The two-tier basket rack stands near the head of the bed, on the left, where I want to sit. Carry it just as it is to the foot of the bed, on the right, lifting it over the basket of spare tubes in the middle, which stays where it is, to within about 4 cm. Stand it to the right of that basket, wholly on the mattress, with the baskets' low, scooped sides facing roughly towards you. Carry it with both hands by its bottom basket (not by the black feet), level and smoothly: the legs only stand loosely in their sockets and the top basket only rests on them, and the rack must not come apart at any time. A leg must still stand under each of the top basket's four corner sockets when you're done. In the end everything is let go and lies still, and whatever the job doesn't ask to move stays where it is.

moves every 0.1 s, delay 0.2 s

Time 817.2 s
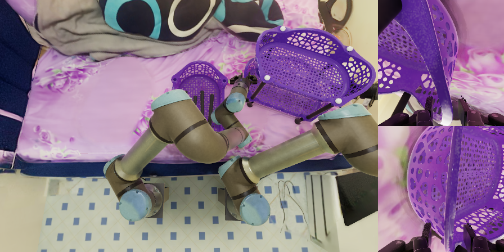C574 R686736365441568543433429521044 L574734388536554576408536518035

R523478483 L481478487492505497500
R523478483 L480478489491505498500
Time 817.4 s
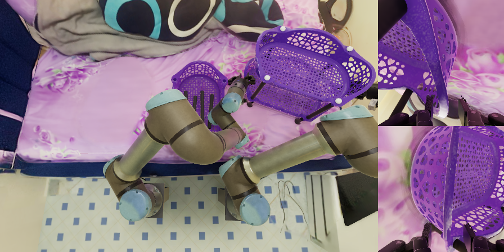C574 R689732362441568543433429521044 L571731386540555573410540519035

R523480483 L480478494491505499500
R522481484 L480480495491504500500
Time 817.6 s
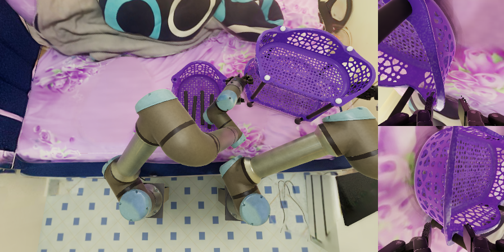C574 R694727359441568543433429521044 L567728383543558569411542519035

R516488489 L486485498494503500500
R510492493 L491490498496502500500
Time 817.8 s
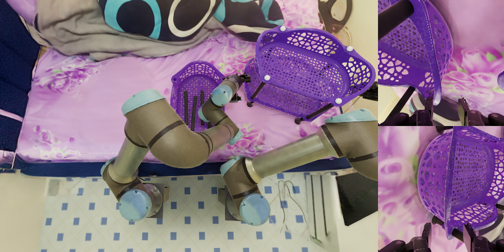C574 R698723356441568543433429521044 L564724382545562564412544519035

R504498496 L497496500
R502500498 L499497499
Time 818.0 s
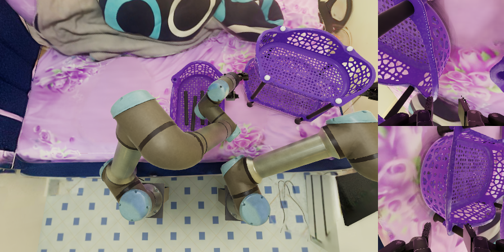C574 R701720355441569543433429521044 L561722381546564561413545519035

R501502499 L500499500
hold
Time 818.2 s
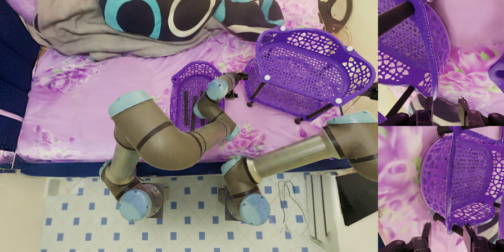C574 R701720354441568543433429521044 L560721381547565560413545519035

hold
hold
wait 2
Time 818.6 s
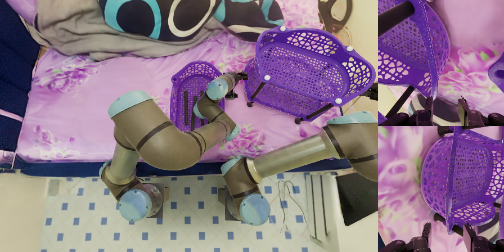C574 R702720354441568543433429521044 L560721381547565560413545519035

hold
hold
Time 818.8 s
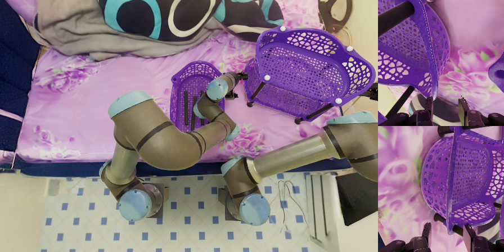C574 R702720354441568543433429521044 L560721381547565560413545519035

hold
hold
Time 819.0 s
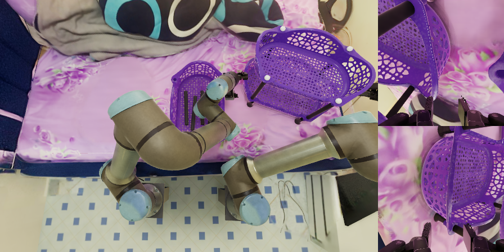C574 R702720354441568543433429521044 L560721381547565560413545519035

hold
hold
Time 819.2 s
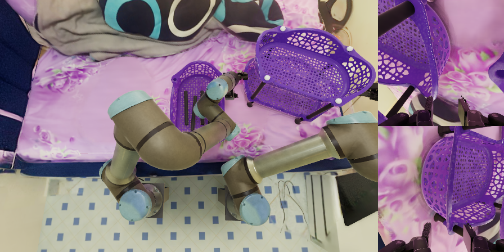C574 R702720354441568543433429521044 L561721381547565560413545519035

hold
hold
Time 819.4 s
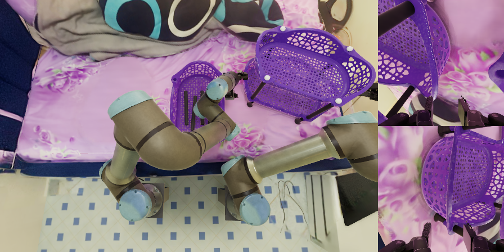C574 R702720354441568543433429521044 L561721381547565560413545519035

hold
hold
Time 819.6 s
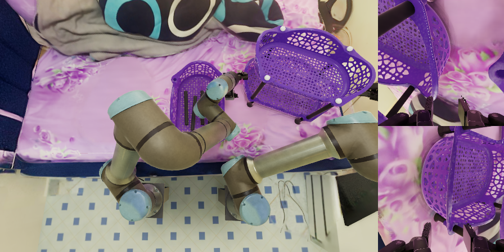C574 R702720354441568543433429521044 L561721381547565560413545519035

hold
hold
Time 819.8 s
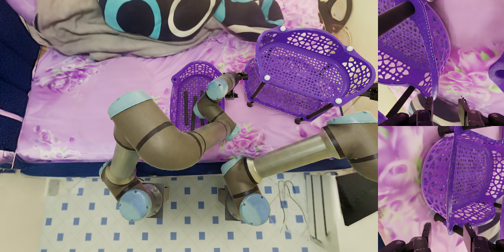C574 R702720354441568543433429521044 L561721381547565560413545519035

done
